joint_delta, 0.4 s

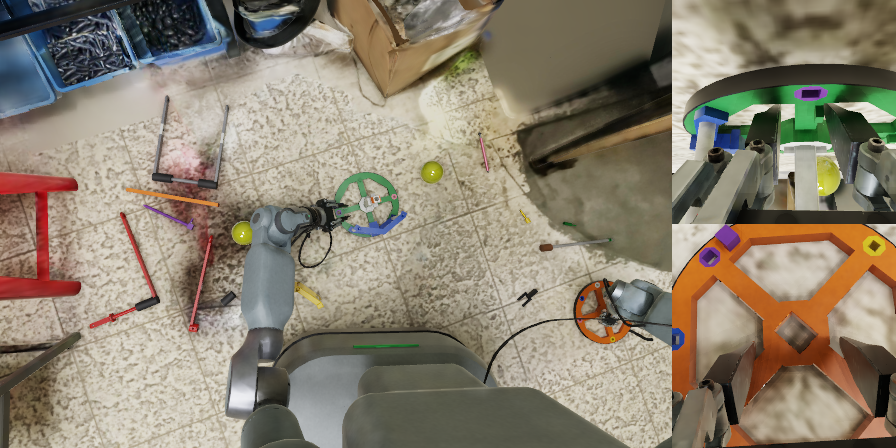R joints -30 21 -82 61 -151 27 17, 73 -725 24, -25 -43 -87, -86 50 0, 57. L joints 60 -78 -23 -62 -149 9 -60, 380 70 11, 17 -68 -71, 97 24 0, 28. Camera 293 200 1105, 5 -9 -100, -1 -100 9

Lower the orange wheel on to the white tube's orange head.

R488520494462512480495501 L500500500500500500500501
